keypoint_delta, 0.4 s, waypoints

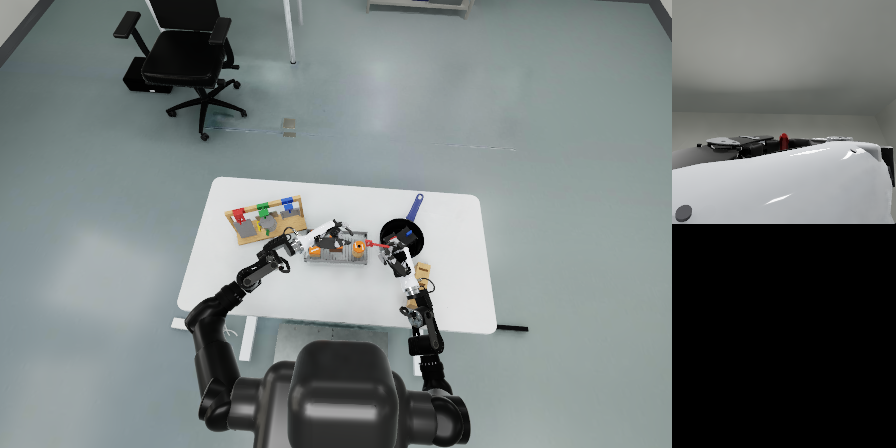R 170 906 361, -54 -80 25, 29 11 95, 6, tips -54 123 195, -56 169 188, -63 128 153, -84 130 144, -104 131 134. L 63 915 391, 95 -21 -24, 27 9 96, 23, tips 38 128 191, 44 180 195, 56 130 159, 76 134 150, 96 137 141. Camera 1147, 2 90 43, 100 -2 0

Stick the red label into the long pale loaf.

R460491500535480503531480490t500499500i500500500 L511505486491466510487463500t500500500
